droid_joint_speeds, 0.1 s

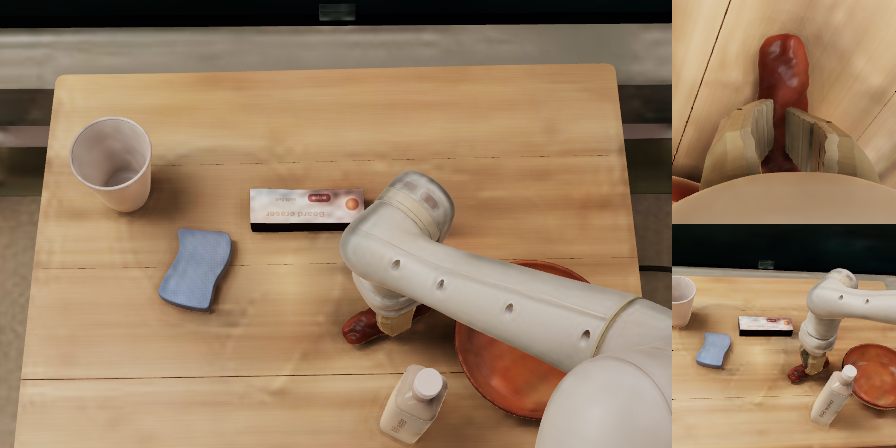R joints -9 57 52 79 -44 65 -67, 579 -76 22, 0 0 -100, 88 47 0, 42. Camera 145 -1 1326, 39 -1 -92, -2 -100 0

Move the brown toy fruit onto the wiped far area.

[0.00, -0.01, 0.00, -0.02, 0.02, 0.01, -0.02, 1.00]
